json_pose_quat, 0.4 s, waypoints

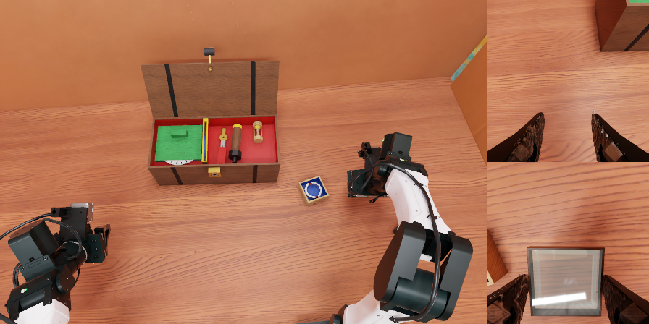R 358 -383 69, 27 -2 -96, -9 -100 0, 64. L 280 301 153, 66 -9 -74, -10 -99 2, 48. Camera 62 -36 909, 43 -3 -90, -9 -100 -1
{"right": {"position": [0.358, -0.383, 0.069], "rotation": [0.006, 0.990, -0.045, 0.135], "gripper": 0.064}, "left": {"position": [0.280, 0.301, 0.153], "rotation": [0.029, 0.933, -0.043, 0.357], "gripper": 0.048}}

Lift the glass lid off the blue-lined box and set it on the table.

{"right": {"position": [0.356, -0.395, 0.052], "rotation": [0.004, 0.989, -0.058, 0.135], "gripper": 0.022}, "left": {"position": [0.241, 0.337, 0.133], "rotation": [0.036, 0.930, -0.074, 0.359]}}
